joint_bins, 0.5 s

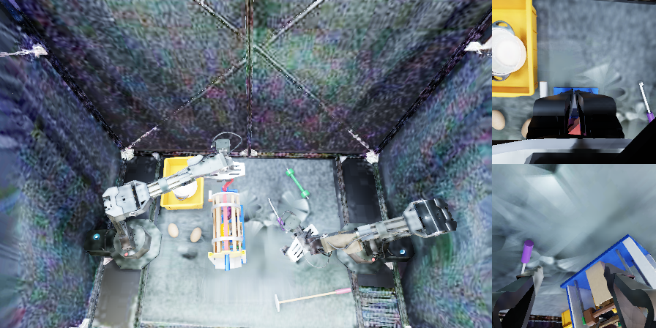R joints 10 -20 46 -24 40 71, -8 -153 121, 17 46 -87, -72 66 20, 65. L joints 24 12 -18 12 92 -71, 211 94 231, 21 5 -98, 9 -100 -3, 0. Camera -225 -6 1236, 45 2 -89, 2 -100 -1

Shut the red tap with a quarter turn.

128 128 128 128 128 128 255 121 137 114 128 134 122 0
